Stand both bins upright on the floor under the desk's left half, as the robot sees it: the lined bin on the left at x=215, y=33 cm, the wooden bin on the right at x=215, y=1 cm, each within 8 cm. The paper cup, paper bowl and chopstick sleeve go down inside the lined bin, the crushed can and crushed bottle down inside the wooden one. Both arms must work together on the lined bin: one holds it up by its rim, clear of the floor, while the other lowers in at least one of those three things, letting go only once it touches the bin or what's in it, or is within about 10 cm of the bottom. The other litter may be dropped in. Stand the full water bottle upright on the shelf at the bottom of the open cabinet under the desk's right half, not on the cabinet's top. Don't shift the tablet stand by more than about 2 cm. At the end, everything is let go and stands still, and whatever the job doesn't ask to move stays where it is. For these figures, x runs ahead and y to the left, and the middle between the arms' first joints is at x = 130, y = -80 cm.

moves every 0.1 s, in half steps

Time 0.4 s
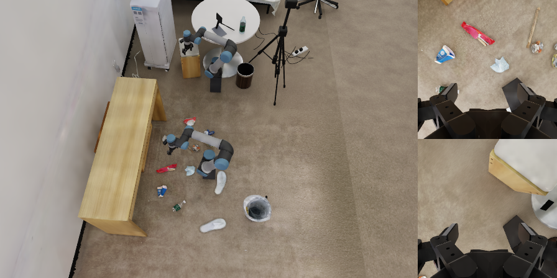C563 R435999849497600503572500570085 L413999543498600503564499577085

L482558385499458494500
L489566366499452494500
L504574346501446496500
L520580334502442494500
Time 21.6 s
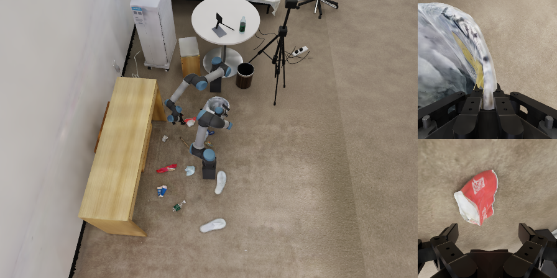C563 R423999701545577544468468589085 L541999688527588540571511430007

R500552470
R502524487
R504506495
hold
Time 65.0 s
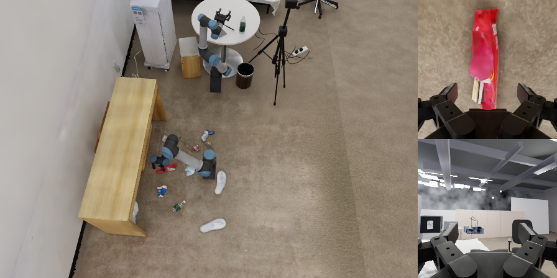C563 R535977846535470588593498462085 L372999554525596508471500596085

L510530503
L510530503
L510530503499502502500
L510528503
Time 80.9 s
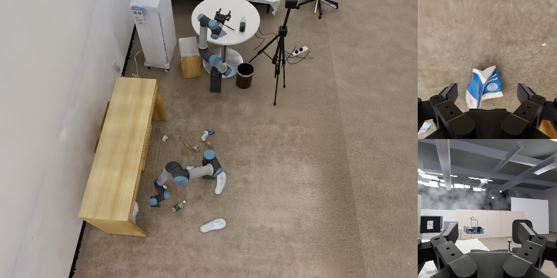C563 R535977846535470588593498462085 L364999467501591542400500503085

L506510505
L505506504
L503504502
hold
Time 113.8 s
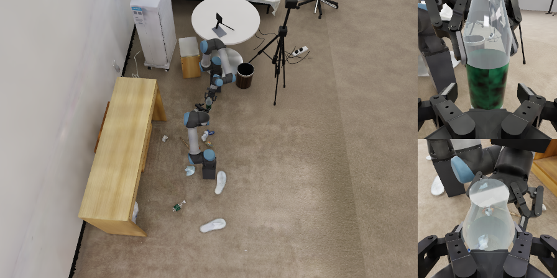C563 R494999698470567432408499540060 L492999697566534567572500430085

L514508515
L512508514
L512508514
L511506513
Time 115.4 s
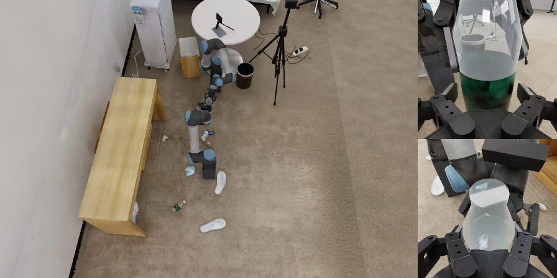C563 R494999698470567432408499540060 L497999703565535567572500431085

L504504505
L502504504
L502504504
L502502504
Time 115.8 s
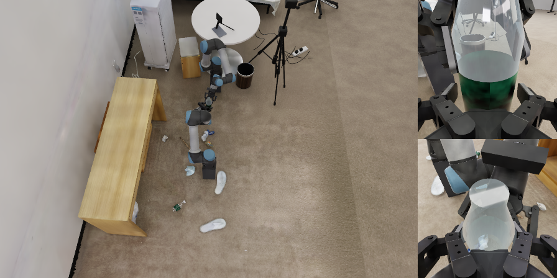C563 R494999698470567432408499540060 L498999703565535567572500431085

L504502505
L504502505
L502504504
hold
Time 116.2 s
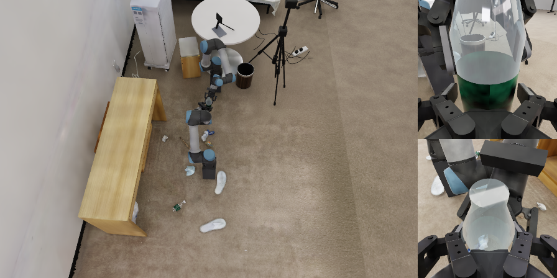C563 R494999698470567432408499540060 L499999704565535567572500431085

hold
hold
hold
L499500502500500500460
L500500500500500500460
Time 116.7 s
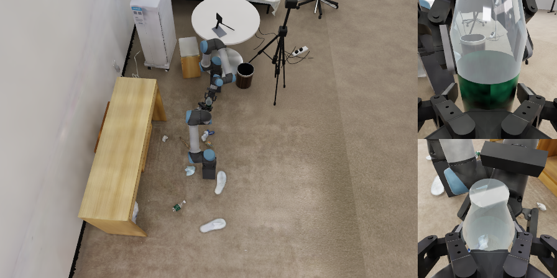C563 R494999698470567432408499540060 L499999704565535568572500431084

L500500500500500500460
L500500500500500500460
L500500500498500499460
L498500499498500499460
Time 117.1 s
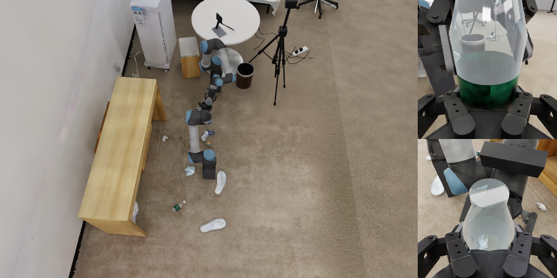C563 R494999698470567432408499540060 L499999704565535567572500431059

L498500499500500500460
hold
hold
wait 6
R500500500501500498525
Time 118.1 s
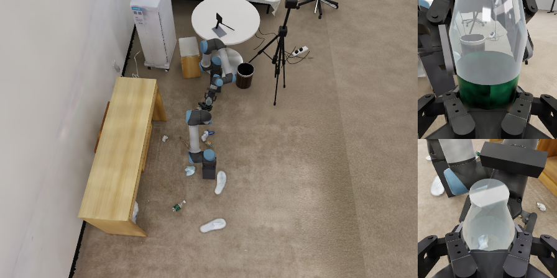C563 R494999698470567432408499540060 L499999704565535567572500431058

R500500500501500498525
R500500500501500498525
R500500500500500500520
R513470529500500500507
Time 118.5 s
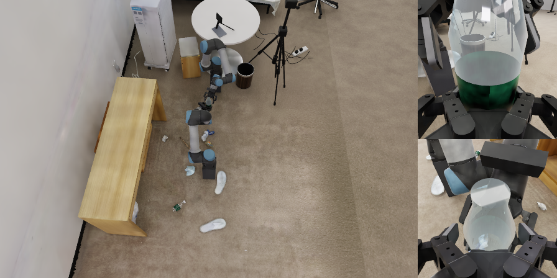C563 R494999699470567432408500540085 L499999704565535567572500431058

R525442558
R535420580
R534422579
R522450551
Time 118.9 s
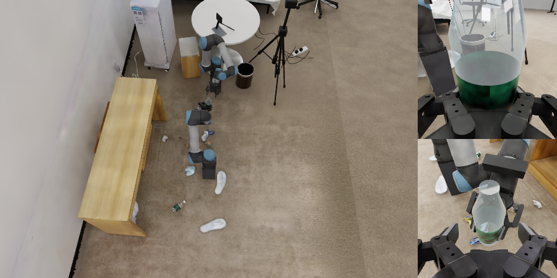C563 R500999711470567432408500540085 L499999704565535567572500431058

R509478522
hold
hold
L468510509497492500490
L379542526496472502490
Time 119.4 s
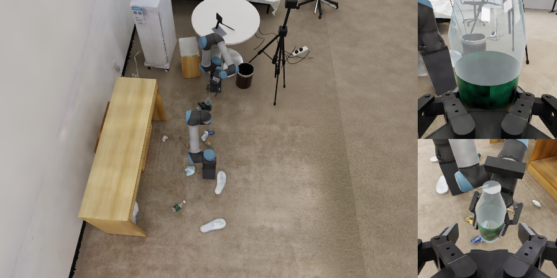C563 R500999712470567432408500540085 L495999705563535569574499433058

L256586535492444504490
L303570524495454504490
L244590503492442504490
L177614467489426505490
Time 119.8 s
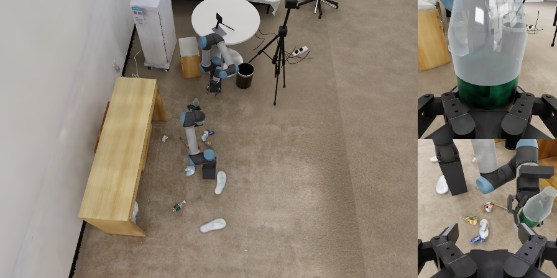C563 R500999712470567432408500540085 L452999708535540584592499462058

L213602465492436504490
L222600425492436504490
L222604393493434502490
L259590403492442501490
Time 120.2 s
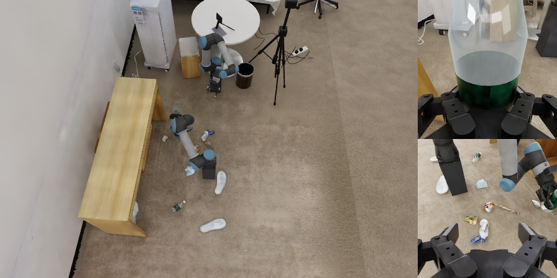C563 R500999713470567432408500540085 L397999693495546589600500505058

L325570407494456501490
L388544433497472500490
L405536443499476502490
L477506488
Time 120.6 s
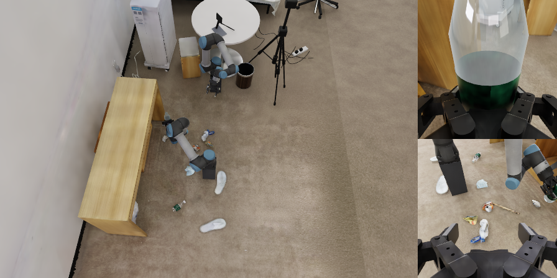C563 R500999713470567432408500540085 L378999681480548585597501522058

L498498503
hold
hold
L472506494500494500490
L394522469502474501490
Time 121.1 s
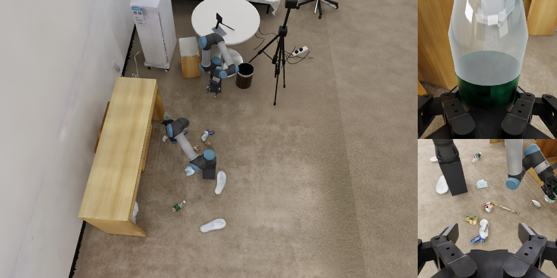C563 R500999713470567432408500540085 L374999680478548585597501525058

L291544423504446505490
L207560365507422508490
L295542394506444505490
L289546355506440505490
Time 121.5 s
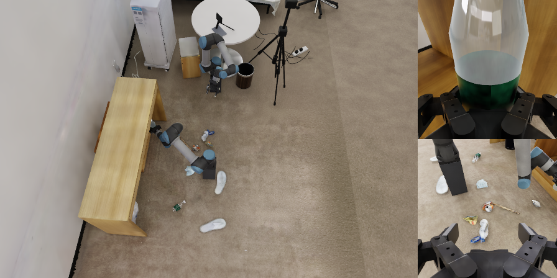C563 R500999713470567432408500540085 L335999662447544573581503558058

L276548311510432507490
L305542330508440506490
L346536328508446506490
L373530335508452506490
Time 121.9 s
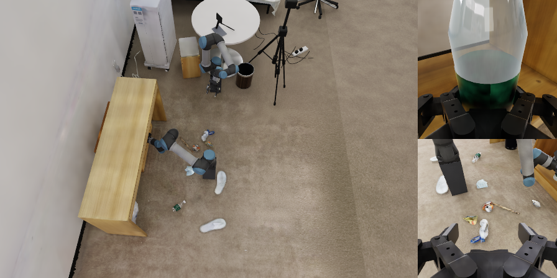C563 R500999713470567432408500540085 L300999630422538549554502584058

L375528332510452507490
L448514419505478504490
L488504479
hold
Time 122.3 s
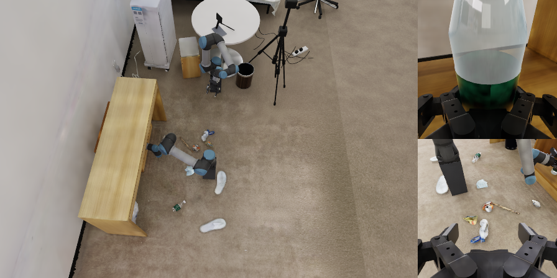C563 R500999713470567432408500540085 L289999615414535538540500592058

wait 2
L500502500
L500504500
L500506500
L499506502
L499506502
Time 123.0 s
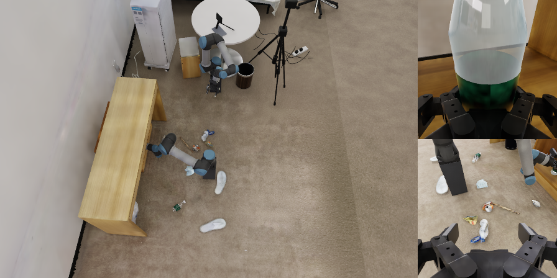C563 R500999713470567432408500540085 L289999615414535537540500592058

L499504502
L500504500
L500504500
L500506500
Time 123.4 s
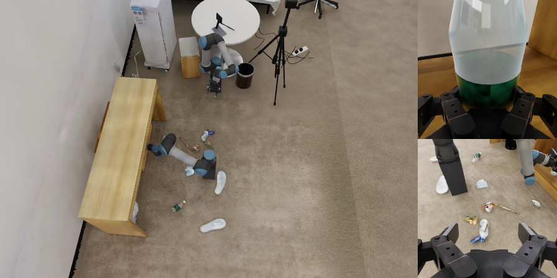C563 R500999713470567432408500540085 L289999615414535537540500592058

L499506502
L499506502
L500506500
L500506500
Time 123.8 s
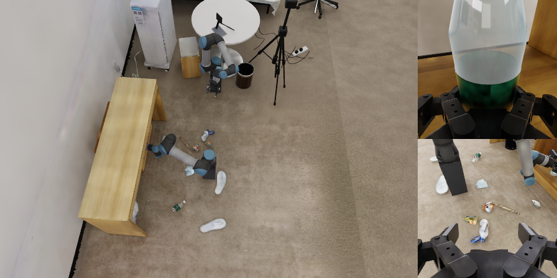C563 R500999713470567432408500540085 L289999615414535537540500592058

L500504500
L499504502
L499506502
L499506502
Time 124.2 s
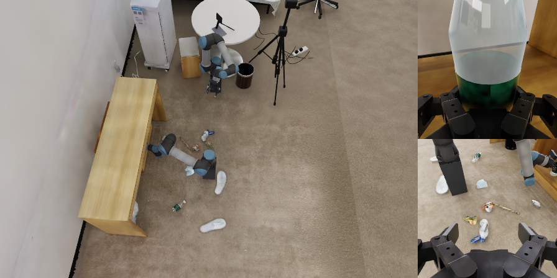C563 R500999713470567432408500540085 L289999615414535537540500592058

L500506500
L500506500
L500506500
L500504500
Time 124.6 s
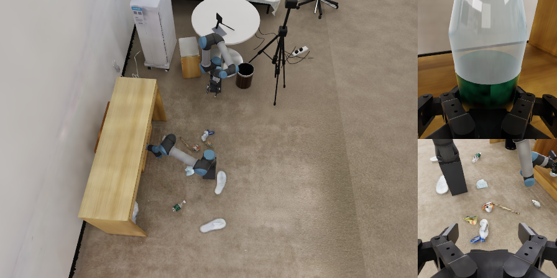C563 R500999713470567432408500540085 L289999615414535537540500592058

L500504500
L499504502
L499506502
L500500500
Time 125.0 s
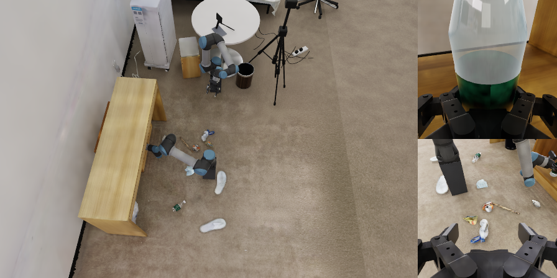C563 R500999713470567432408500540085 L289999615414534537540500592058

hold
hold
hold
hold
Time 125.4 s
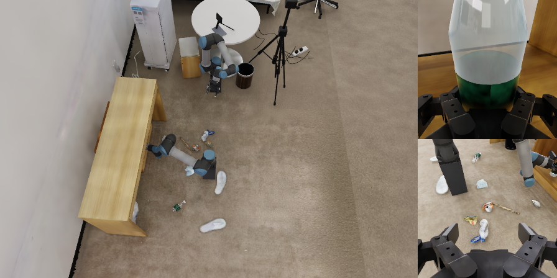C563 R500999713470567432408500540085 L289999615414534537540500592058

L499500502500500500527
L499500502500500500527
L499500502500500500527
L500500500500500500522
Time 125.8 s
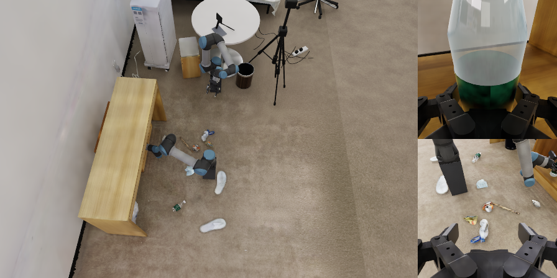C563 R500999713470567432408500540085 L289999615414534537540500592080

L532476486500500500510
L566452471
L590434462
L589428463
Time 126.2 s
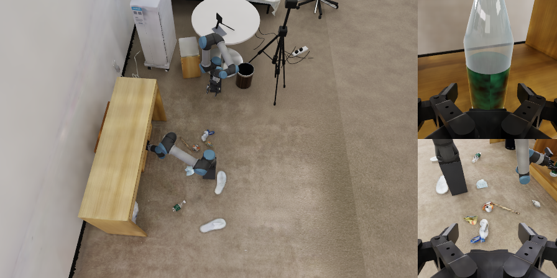C563 R500999713470567432408500540085 L298999610414535537540500592085

L554450480
L520470493
L496490505
L498492503
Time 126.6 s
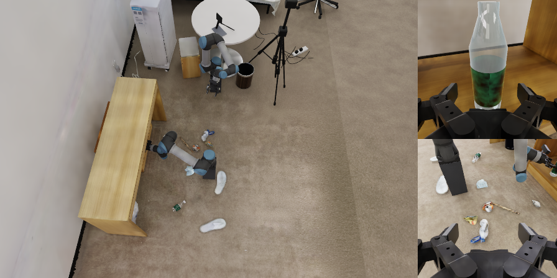C563 R500999713470567432408500540085 L305999607414535537540500592085

L498492503
L498492503
L498494503
L499494502
L499494502
L499496502
hold
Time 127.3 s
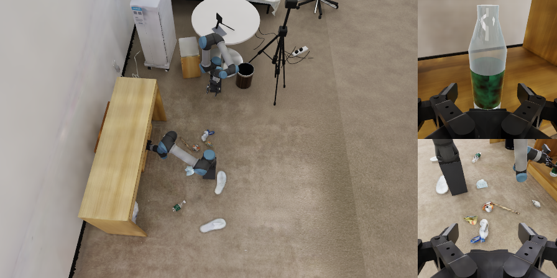C563 R500999712470567432408500540085 L305999608414534537540500592085

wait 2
R508504499500496500500
R538516496504486501500
R580532492509470502500
R628550492515454503500
R668564497518440506500
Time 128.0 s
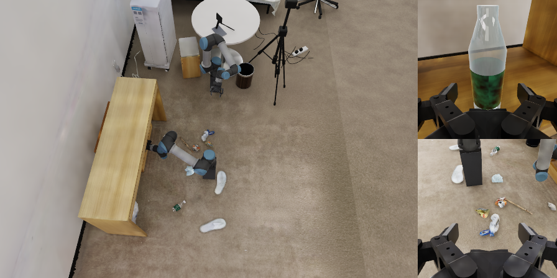C563 R517999711483571432402497520085 L305999608414534537540500592085

R702578512521426508500
R731588533523414509500
R751596563525402511500
R765600595523394509500
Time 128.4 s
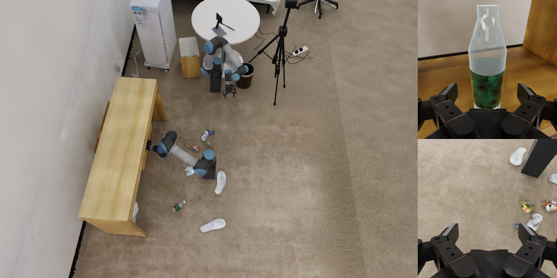C563 R559999719515580442407492464085 L305999608414534537540500592085

R768602632520386510500
R669566594511426505500
R660566617509422504500
R670570657512408501500
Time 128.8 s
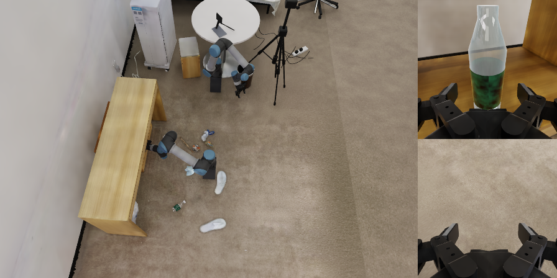C563 R595999740539585465441494420085 L305999608414534537540500592085

R647562640510420503500
R628556656510420500500
R625560691507410498500
R609552669507420498500
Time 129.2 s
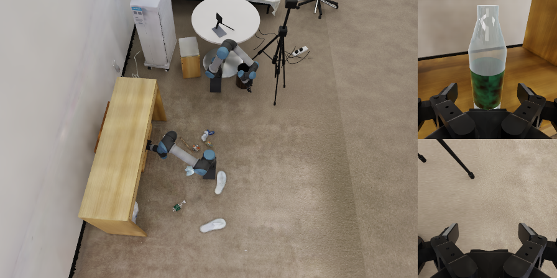C563 R622999772551586497494499400085 L305999608414534537540500592085

R583546675506424495500
R572546696509416492500
R578558768512390487500
R546548752513398485500
